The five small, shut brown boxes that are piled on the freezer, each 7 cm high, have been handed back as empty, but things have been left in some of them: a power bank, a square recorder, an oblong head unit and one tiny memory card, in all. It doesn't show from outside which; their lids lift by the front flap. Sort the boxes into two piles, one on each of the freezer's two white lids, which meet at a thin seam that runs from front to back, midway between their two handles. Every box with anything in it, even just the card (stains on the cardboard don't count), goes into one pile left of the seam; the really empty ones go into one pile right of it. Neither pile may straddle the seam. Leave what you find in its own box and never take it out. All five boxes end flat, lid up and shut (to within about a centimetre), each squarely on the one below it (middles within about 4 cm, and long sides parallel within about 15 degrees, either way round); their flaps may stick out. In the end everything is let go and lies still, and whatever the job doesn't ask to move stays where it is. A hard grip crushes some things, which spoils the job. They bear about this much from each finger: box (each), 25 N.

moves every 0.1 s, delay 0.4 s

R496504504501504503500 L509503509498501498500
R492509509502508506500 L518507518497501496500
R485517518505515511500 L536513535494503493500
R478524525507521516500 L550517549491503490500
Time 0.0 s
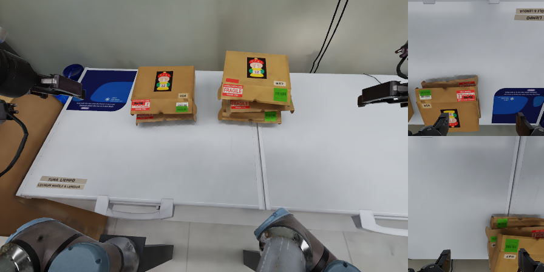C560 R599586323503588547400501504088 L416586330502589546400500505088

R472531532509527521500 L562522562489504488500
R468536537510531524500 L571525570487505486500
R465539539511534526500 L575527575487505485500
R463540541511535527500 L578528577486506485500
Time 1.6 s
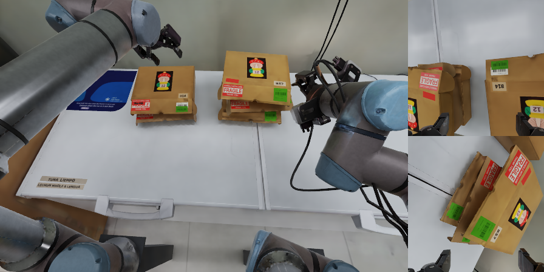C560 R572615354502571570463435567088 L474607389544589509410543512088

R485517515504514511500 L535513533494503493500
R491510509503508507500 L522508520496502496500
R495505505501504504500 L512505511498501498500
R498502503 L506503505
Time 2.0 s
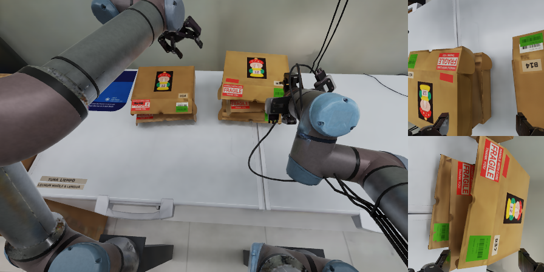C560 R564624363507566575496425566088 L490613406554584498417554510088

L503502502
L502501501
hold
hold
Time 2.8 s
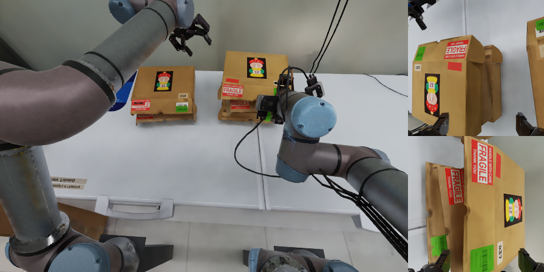C560 R561627366509565576508424564088 L497616413558581493420559510088

R502522510500501500500
R504531519
R505537525
R506533532
R507525539
R506513536
R505503531
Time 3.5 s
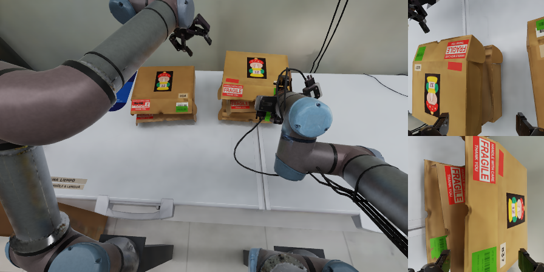C560 R562631368509564576508424564088 L497616413558581493420559509088

R504486521
R502473511
R502454506497501500500
R501436503495501500500
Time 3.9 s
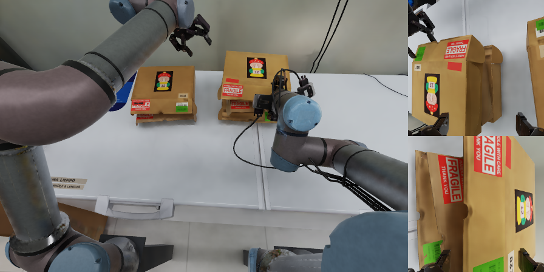C560 R563637376509565576508424564088 L497616413558581493419559509088

R502423507490501501500
R502414511486500502500
R503412520482500503500
R504411528480500503500
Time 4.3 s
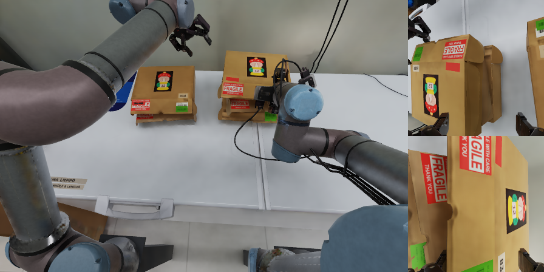C560 R563632380509565575508424565088 L497616413558581493419559509088

R505414538478500503500
R507418545478500503500
R508426554478500503500
R509431560478500503500
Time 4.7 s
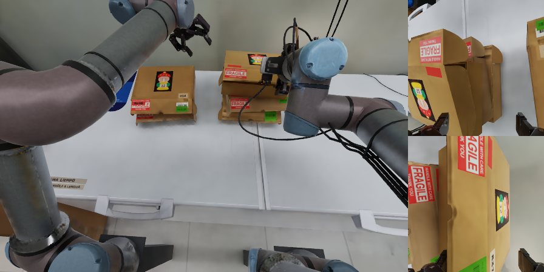C560 R564613384509573568509432572088 L497616413558581493419559510088

R509442561482500503500
R509451559486500502500
R509460555491500502500
R509466553494500501500
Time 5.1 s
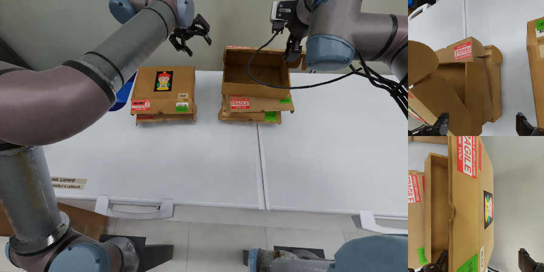C560 R565593395507584553511446584088 L497616413558581493419559510088

R505482527
R501495503500500500500
R497510475
R494520456503500500500
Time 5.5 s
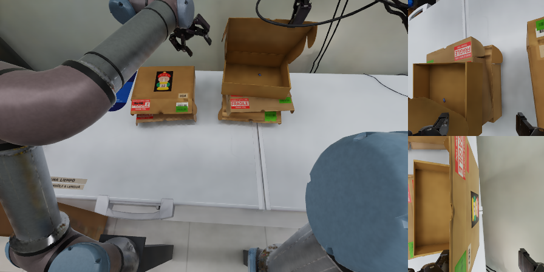C560 R567580410506590542511457590088 L497616413558581493419559510088

R494521450503500500500
R494521451
R496516464
R497510476
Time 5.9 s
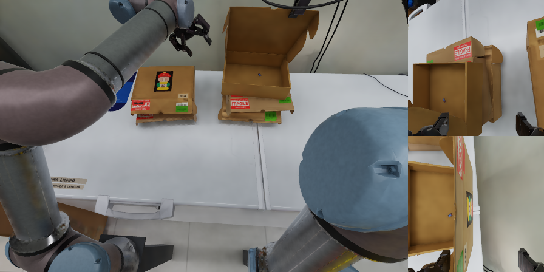C560 R567578413505591541512459590088 L497616413558581493419559510088

R499506487
R499503493
R500501497
hold
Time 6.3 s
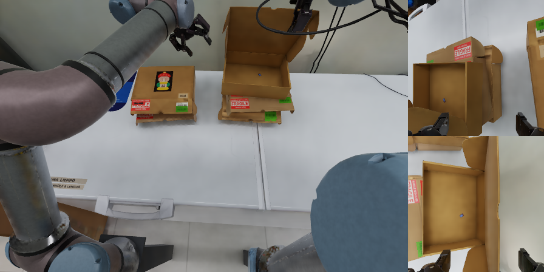C560 R566582402505590543511457589088 L497616413558581493419559510088

R501499502
R501499503
R501499503
R500499503
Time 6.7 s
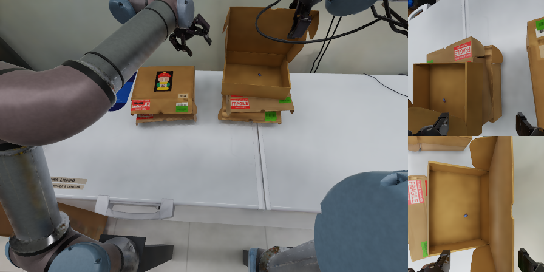C560 R566584399505590543511457589088 L497616413558581493419559510088

R500500502
hold
hold
hold
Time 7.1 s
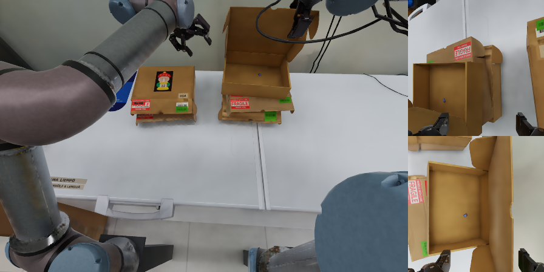C560 R566583399505590543512456589088 L497616413558581493419559510088

hold
hold
R498511488499500500500
R496521477497499500500
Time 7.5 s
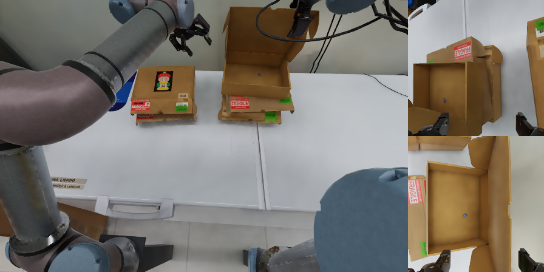C560 R566583399505590543512457589088 L497616413558581493419559510088

R494535461496499500500
R493544449496499500500
R492553444496499500500
R492559441496500500500
R492565444497500500500
R493570448
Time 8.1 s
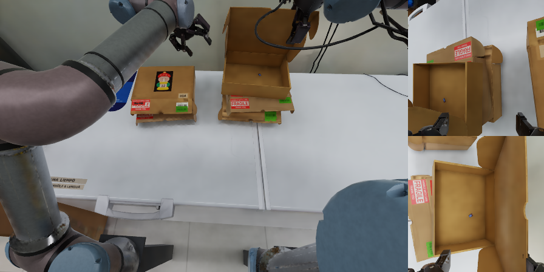C560 R565588395505591541511459590088 L497616413558581493419559510088

R494575455498500500500
R495579461498500501500
R496578469497500501500
R497576476
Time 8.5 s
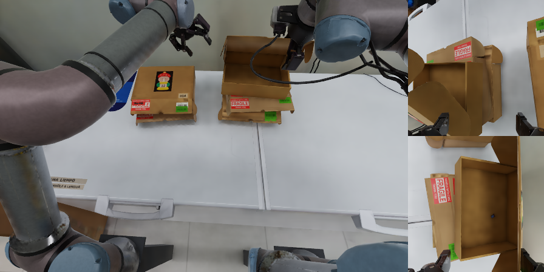C560 R564602381505592538511462592088 L497616413558581493419559510088

R498567483
R499560489
R500553494498500500500
R500547497
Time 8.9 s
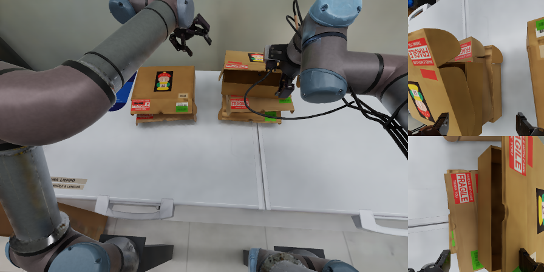C560 R562620372504593536511464592088 L497616413558581493419559510088

R500534498
R500522499
R500503499
R500487499
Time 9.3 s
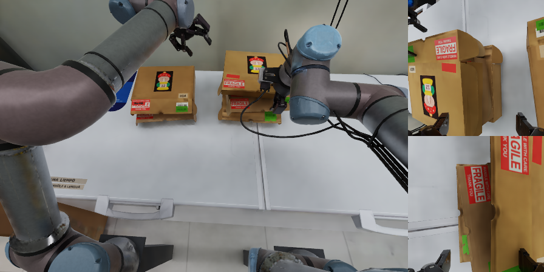C560 R562635369504594535511465593088 L497616413558581493419559510088

R501468501
R502451502
R508450510498500502500
R514453517496499504500
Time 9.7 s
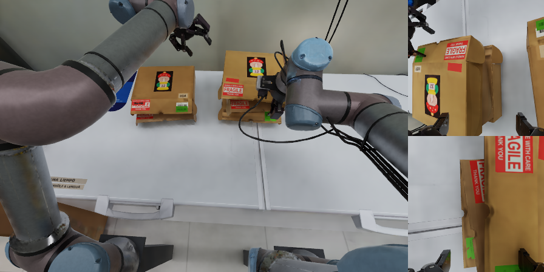C560 R562641368504594534511466593088 L497616413558581493419559510088

R528465533492499508500 L510502500
R540477547489498512500 L521503499
R552490561485498515500 L540506498
R561498571482497518500 L557509497
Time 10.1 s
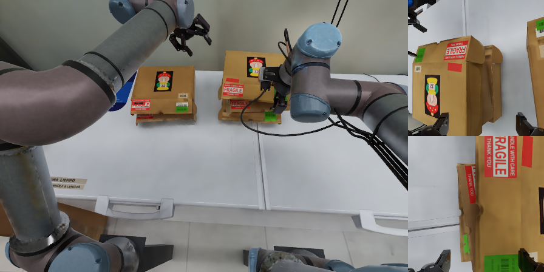C560 R563632369504594533511467594088 L497616413558581493419559510088

R564504574481497519500 L566510497
R564507574482497519500 L571511497
R555507563484498516500 L563510497
R546506552487498513500 L554509498
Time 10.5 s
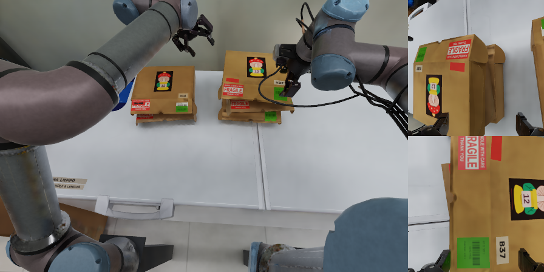C560 R571626380495597525512476596088 L502617413558581493419559509088

R531505534491499509500 L538506498
R520503521495500506500 L524504499
R511502511497500503500 L514502499
R506501505 L507501500
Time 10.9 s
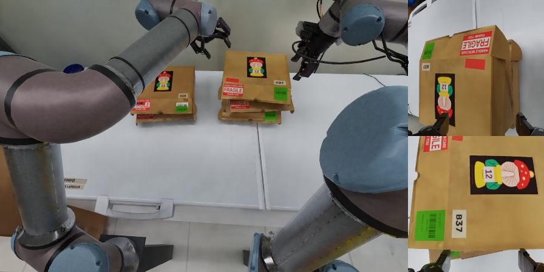C560 R585627397481598509512493599088 L517619413558581493419559509088

R503501503 L504501500
R502500501 L502500500
hold
hold
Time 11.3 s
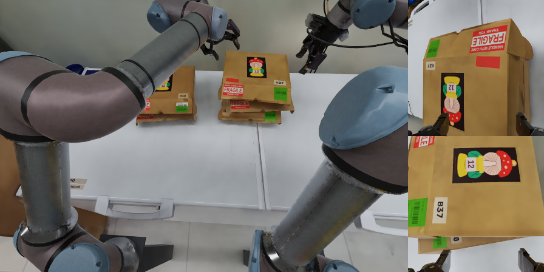C560 R591628404475597503512500599088 L524620412558581493419559509088

hold
hold
hold
R499509499 L500511499
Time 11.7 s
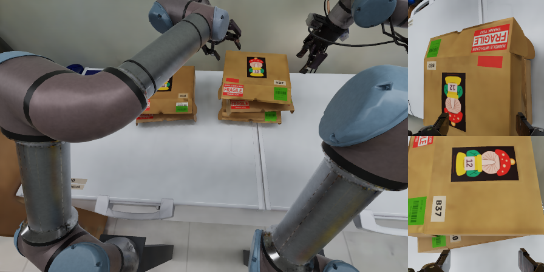C560 R591628404474597502512501599088 L525620412558581493419559509088

R498519499 L500522499
R497532498 L502538497
R496542497 L503551496
R494541497 L505552496
R492539498 L507548495
R488529499 L511536496
R484521500 L515526495
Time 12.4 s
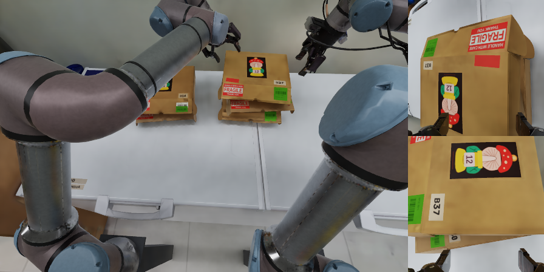C560 R591632404475597503512500599088 L525624412558581493420559510088

R486513501 L513517496
R489508501 L510510497
R493504500 L506506498
R496503500 L503504499
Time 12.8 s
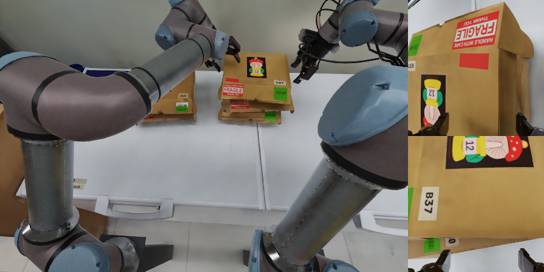C560 R590640404475597503512500599088 L527635411558581493420559510088

R497502500 L502503499
R498501500 L501503499
L501502499
hold
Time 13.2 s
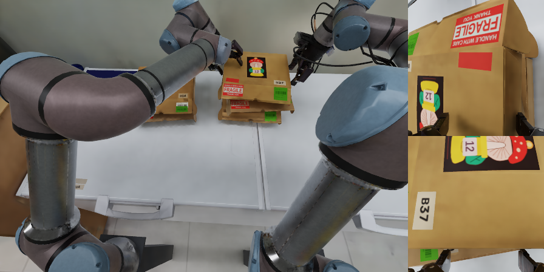C560 R587643404475597503512500599088 L529638411558581493420559510088

hold
hold
hold
hold
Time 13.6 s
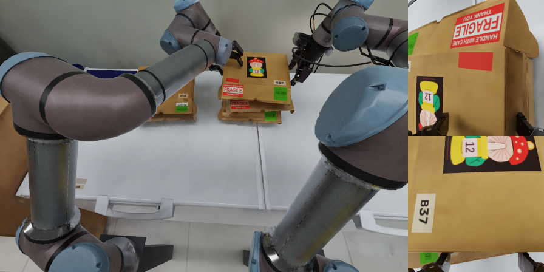C560 R587643404475597503512500599088 L530639411558581493420559510088

hold
R500500500
hold
hold
hold
hold
R499500500 L501500500
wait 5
R498500500 L502500500
R498500500 L502499500
R498499500 L502499500
R498499500 L502499500
R498499500 L502499499
L502499499
L502499499
L502499499
L502499499
L502499499
L502499499
L502499499
R498498500 L502498499
R498497500 L502497499
R498492500 L502492499
R498487500 L502488499
R498480500 L502480499
R498473501 L502473499
R498471501 L502469499
R498470501 L502467499
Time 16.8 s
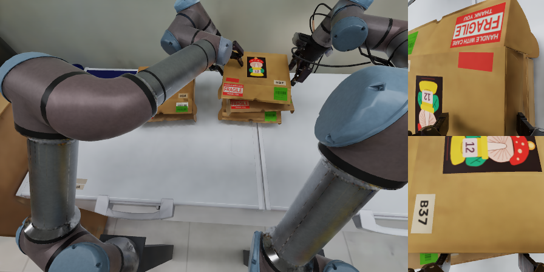C560 R586643404475597502512501599088 L530639411558581493419558509088

R498477500 L502474499
R498484500 L501481499
R498490500 L501487498
R498494500 L501491498
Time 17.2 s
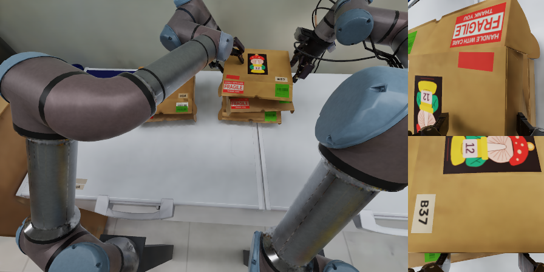C560 R586638404475597502512501599088 L530635411558581493419558509088

R498495500 L502493499
R498496500 L502494499
R498497500 L502494499
R498497500 L502495499
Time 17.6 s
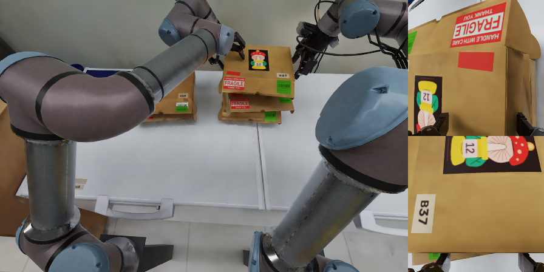C560 R586634404475597502512501599088 L530631411558581493419558509088

R498497500 L502495499
R498497500 L502495499
R493491498 L497489496
R489485496 L492482494
R472481489 L475478486
R456479482 L459477478
R438483473501499500500 L442481470500499499500
R426488467 L429486463
R418492464 L421490460
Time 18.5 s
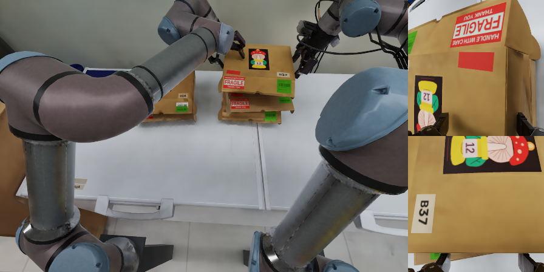C560 R586632403475597502512501599088 L529629410558581493419558509088

R414494461501498501500 L417493457
R412496460 L415495456
R411497460 L414496455
R411498459 L414496455500499499500
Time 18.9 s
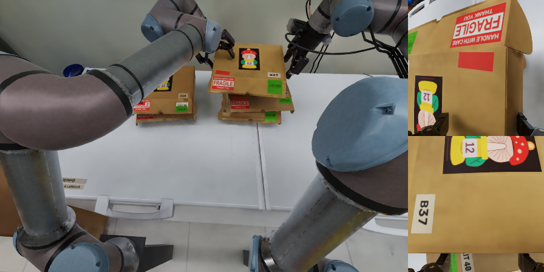C560 R573629398475597503512500599088 L517625404558581493419558509088

R410498459 L413497455
R410498459 L413497455
R410498459500499500500 L414497455
R410498459 L414497455
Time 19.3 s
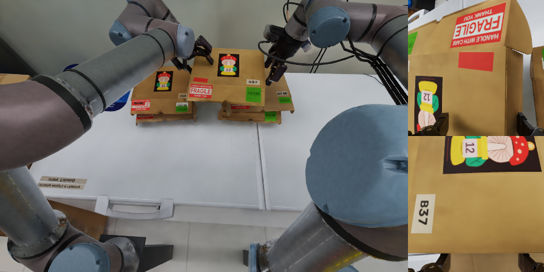C560 R553628388475597503511500599088 L496624394558581494419558508088

R411498459 L414497455
R411498459500498501500 L414497455500499499500
R411498459 L414498455
R411498459 L414498455
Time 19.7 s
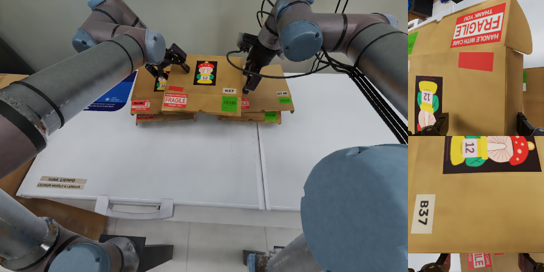C560 R532628378475597502510500599088 L475624384558581494419558508088

R411499459 L414498455
R411499459 L414498455
R411498459 L414498455500499499500
R411498459501499500500 L414498455
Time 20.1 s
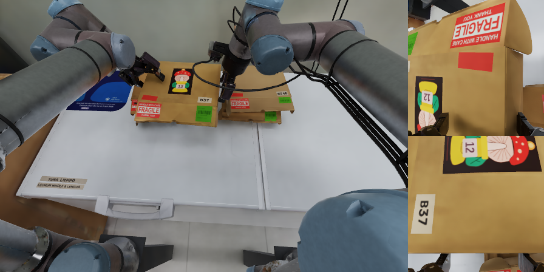C560 R511628368475597502509500600088 L454624373558581495419558507088

R410499459 L414498454
R410499460 L414498455500498500500
R410499460500498500500 L414498454
R410499460 L414499455
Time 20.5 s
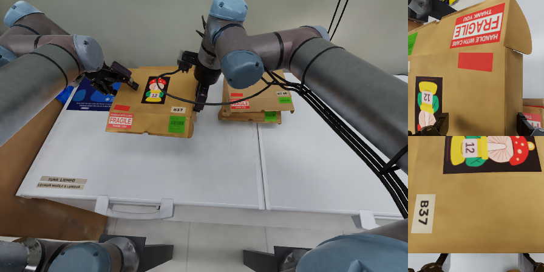C560 R490628358475597502509500600088 L433623363558581495419558507088

R410499460 L414499454
R411504460 L415503455
R412509461 L415508456
R422520466501499501500 L426520461500499499500
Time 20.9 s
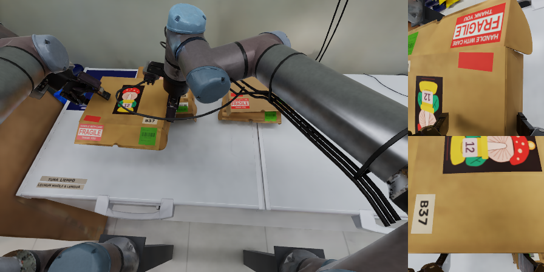C560 R469628347475597502508500600088 L412624352558581496419558506088

R433529471 L436530466
R451543480 L455544475
R467554487 L471556482
R480569493500499501500 L484571488499499499500
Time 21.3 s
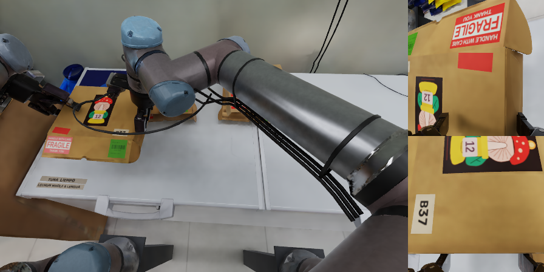C560 R448629337475597501507501600088 L391624341558582496419558505088

R489580497 L493581492
R494586499 L498587494
R496588500500498501500 L500590495500498499500
R497577500 L501578496
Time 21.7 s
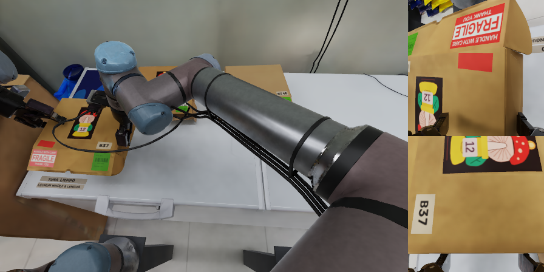C560 R436639332475597501506500600088 L379634335558582497419558505088

R498564500 L502565496
R498549500 L502550497
R499538500 L502539497
R499531501 L502532498
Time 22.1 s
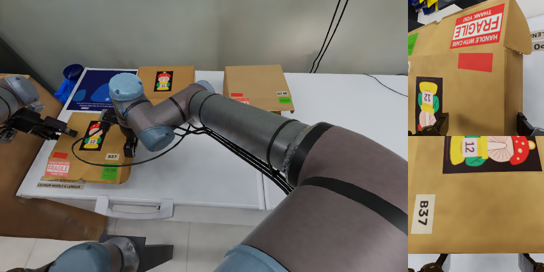C560 R434659331475597501506500600088 L377654334558581497419558504088

R499527501 L502528498
R499520501 L502520498
R499513501 L502513498
R499507501 L501507498
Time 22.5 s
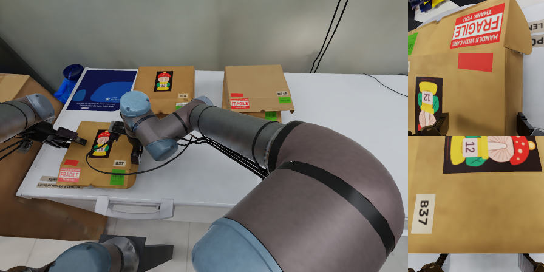C560 R434672331475597501505500600088 L377668334558581498419558504088

R498503500 L501503498
R498501500 L501502498
L501501498
L502501499
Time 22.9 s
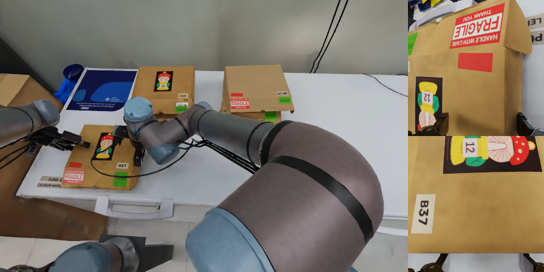C560 R434677331475597501504500600088 L377673334558581498419558504088

L502500499
R505497500 L495497499
R512495500 L488495499
R515480500 L485480499
R517465501 L483466500
R517453503501499500500 L488456501500498500500
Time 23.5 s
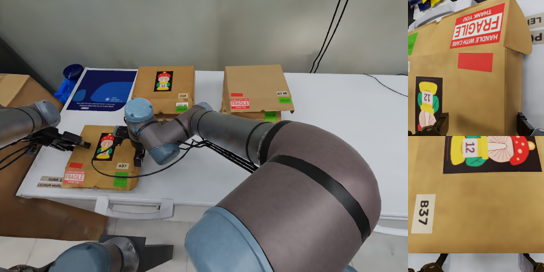C560 R434678331475597501504500600088 L377673334558581498419558504088

R516445505502498500500 L493448502500497500500
R523440516505490502500 L507449507501490499500
R530437528508484503500 L519453511502483498500
R540438542512475505500 L536459518503474497500
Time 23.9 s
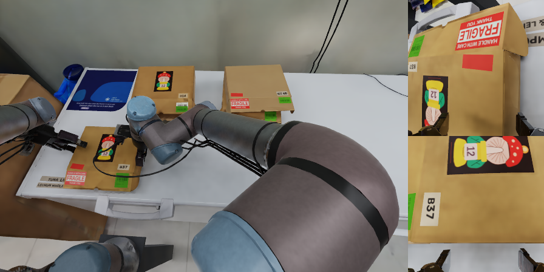C560 R437674331474597501504500600088 L374670334559581497419559503088

R547440551515469506500 L549466522504467496500
R553445559517465506500 L559472526505462495500
R557450563518463507500 L564477527505459494500
R559458566519462507500 L567481528505458494500
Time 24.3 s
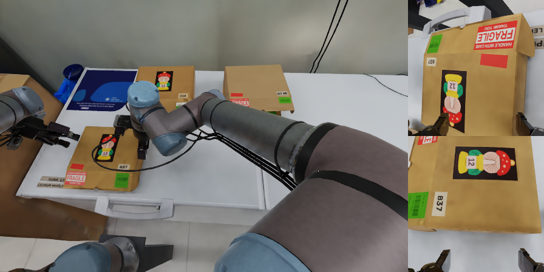C560 R442661334473596502497497600088 L375658335559581502419559498088

R561463568519462507500 L568484528506457493500
R563470570519462507500 L569486528506457493500
R564474571519462507500 L569487528506457493500
R566479573519462507500 L569489527506457493500
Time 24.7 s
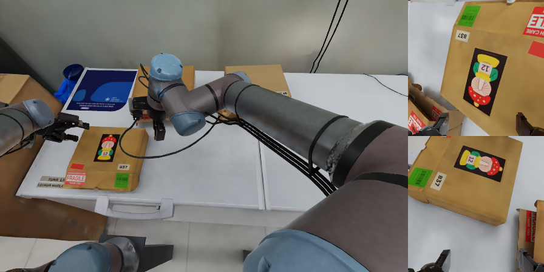C560 R454648347467594506471484594088 L388652342557579523425562476088

R567483573519461507500 L570489527506456493500
R567487574518461507500 L569490528507456493500
R568489574519461507500 L569490528507456493500
R568490574518461507500 L568490528507456493500
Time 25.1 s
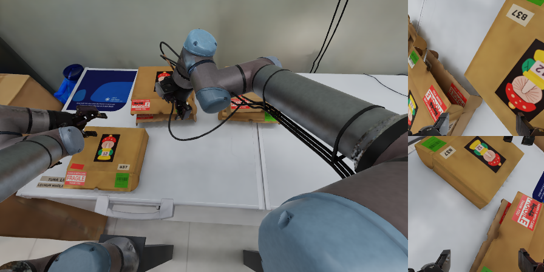C560 R468641364459591508444468577088 L404649350548575545440566454088

R568490574519461508500 L568490528507456493500
R564491570517464507500 L562491525507460493500
R561492566516466507500 L556492523507463494500
R550493554514472506500 L545493518506471495500
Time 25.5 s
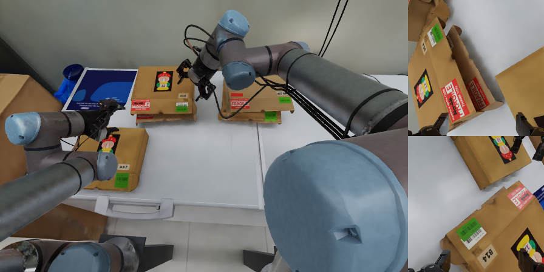C560 R483637381451587506426454549088 L421648358531571563462570439088

R541495544511478505500 L536495514504477497500
R528496529508485503500 L524497509503485498500
R518498518505491502500 L515497505502491499500
R511499510502495501500 L507498502501495499500
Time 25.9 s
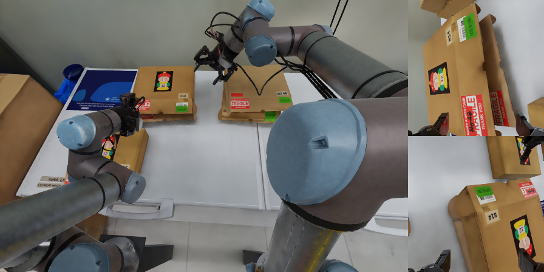C560 R498635398444583502418445517088 L436646365511567574488574434088

R506500506 L503499501
R504500503
R502500502
R502500501
